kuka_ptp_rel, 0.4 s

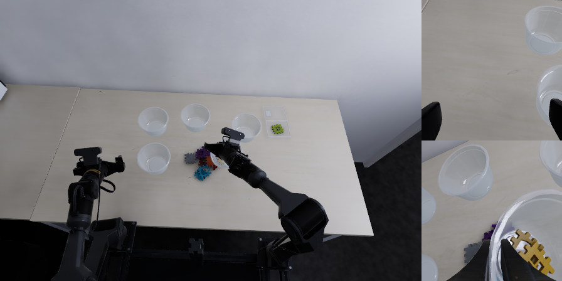R joints 41 92 -56 -39 17 82, 352 -51 179, 66 32 -68, 3 -92 -40, 7. L joints 14 42 -29 0 35 0, 221 357 220, 73 18 -66, 24 -97 0, 99. Camera -129 -45 1052, 50 3 -87, 10 -99 2

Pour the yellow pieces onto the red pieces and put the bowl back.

R: PTP_REL {A1 -3.13, A2 5.52, A3 1.63, A4 2.65, A5 -23.87, A6 12.14}
R: GRIP(4.5)
L: GRIP(99.8)
